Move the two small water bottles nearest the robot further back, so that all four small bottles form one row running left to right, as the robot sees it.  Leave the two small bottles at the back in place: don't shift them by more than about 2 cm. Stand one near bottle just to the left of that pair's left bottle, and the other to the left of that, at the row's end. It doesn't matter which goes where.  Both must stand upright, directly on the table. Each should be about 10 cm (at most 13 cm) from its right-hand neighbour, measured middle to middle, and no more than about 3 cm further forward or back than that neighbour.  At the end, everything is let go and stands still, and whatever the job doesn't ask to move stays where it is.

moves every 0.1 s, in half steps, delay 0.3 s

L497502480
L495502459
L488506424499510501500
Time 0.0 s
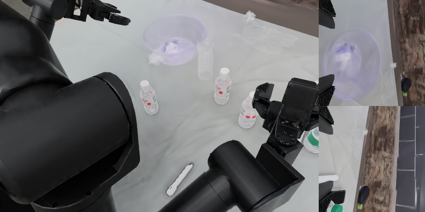C553 R571623348546525585588498453083e467618255 L450628465568560543553500415082e365615379

L483508400500522503500
L480512380500528506494
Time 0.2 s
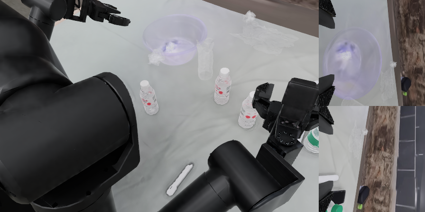C553 R571623348546525585588498453083e467618255 L450628462568560543553500415082e364615377

L480516372500530506494
L481516367499532504493
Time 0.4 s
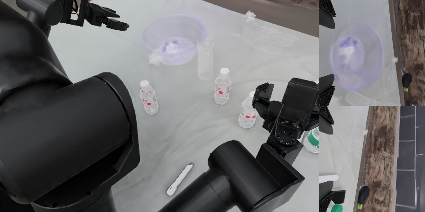C553 R571623348546525585588498453083e467618255 L449629454570560539549500413082e361615373

L479516367497532506495
L479516367499532507495
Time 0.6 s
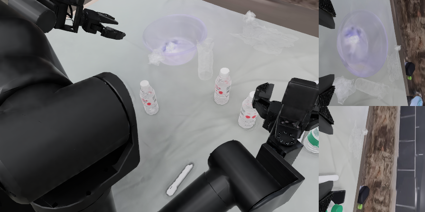C553 R571623348546525585588498453083e467618255 L448630441573561532539501408081e353613366

L480516366500532506500
L481520364499532504500
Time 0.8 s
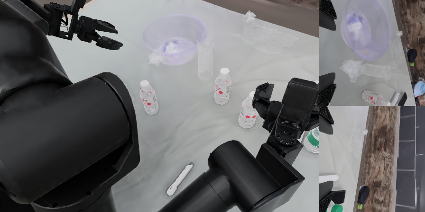C553 R571623348546525585588498453083e467618255 L446631428575562523528501404077e345609359

L481522362497534506500e429416458
L483522360496534507495e433412477
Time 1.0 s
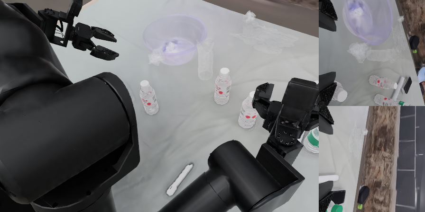C553 R571623348546525585588498453083e467618255 L444632415576563515517502402074e338604353

L486522363497532506495
L488522363497532506494
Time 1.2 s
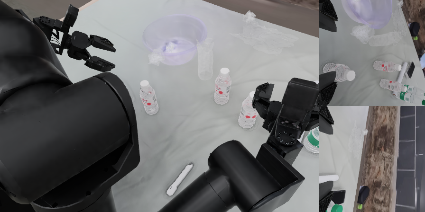C553 R571623348546525585588498453083e467618255 L443633402577564506506502400073e331596347

L488522360497534506500
L493520370497532506500
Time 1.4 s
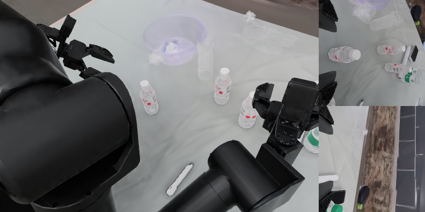C553 R571623348546525585588498453083e467618255 L442635388576565497494502400072e324588345

L497522380496528504500
L500516411497520503495
